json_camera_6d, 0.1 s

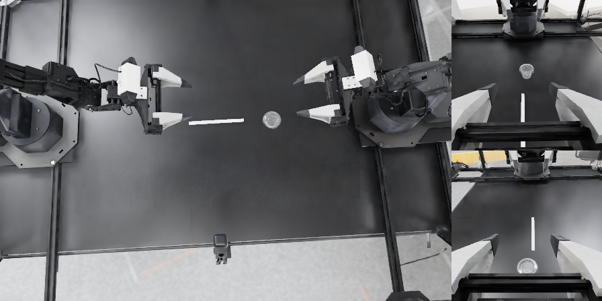R 170 -118 855, -98 13 18, -8 -97 25, 66. L -87 -111 849, 97 0 25, 5 97 -22, 66. Camera 971, -1 -24 -97
{"right": {"position": [0.170, -0.118, 0.855], "rotation": [-0.206, -0.228, -0.952, -0.080, -0.965, 0.248], "gripper": 0.066}, "left": {"position": [-0.087, -0.111, 0.849], "rotation": [0.243, -0.228, -0.943, 0.053, 0.974, -0.222], "gripper": 0.066}}

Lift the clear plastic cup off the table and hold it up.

{"right": {"position": [0.174, -0.106, 0.912], "rotation": [-0.308, -0.211, -0.928, -0.069, -0.968, 0.243], "gripper": 0.066}, "left": {"position": [-0.038, -0.105, 0.881], "rotation": [0.302, -0.230, -0.925, 0.051, 0.973, -0.225], "gripper": 0.066}}
